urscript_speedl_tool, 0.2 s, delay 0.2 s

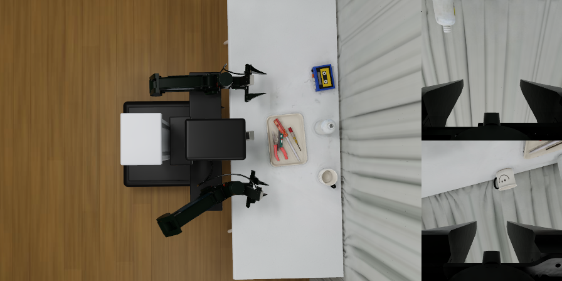R 264 1836 -180, 94 33 -6, 13 -21 97, 43. L 250 1786 297, 100 1 -3, 3 1 100, 84. Camera 2009, 1 100 2, 100 -1 0

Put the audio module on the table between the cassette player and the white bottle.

speedl(in_tool([0.051, 0.066, 0.043, 0.25, 0.46, 0.55]), a=5) # right
rq_move(124) # right
speedl(in_tool([0.000, 0.000, 0.000, 0.00, 0.00, 0.00]), a=5) # left
rq_move(0) # left
